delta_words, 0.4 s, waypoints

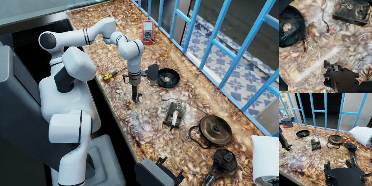R 112 616 149, 53 60 60, 76 -2 -65, 62. L -20 743 524, 1 100 0, -18 0 -98, 19. Camera 754, 0 80 60, 100 0 0

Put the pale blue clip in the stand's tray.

L right 0 close 6
